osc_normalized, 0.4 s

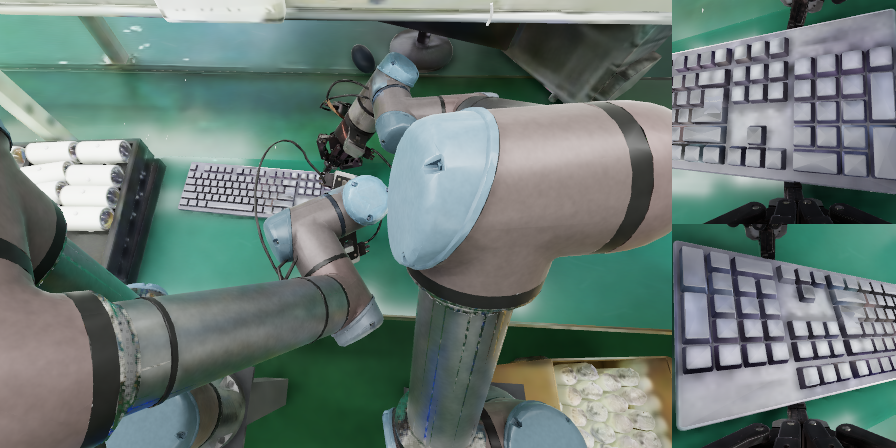R 555 72 32, -19 49 -85, 21 87 45, 0. L 393 80 26, 22 33 -92, -3 -94 -35, 0. Camera 78 -1 768, 40 5 -91, 6 -100 -3

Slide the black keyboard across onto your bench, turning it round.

[0.151, -0.008, 0.029, -0.004, -0.014, 0.011, 0.65, -0.090, 0.014, 0.062, 0.000, 0.000, 0.000, 1.00]
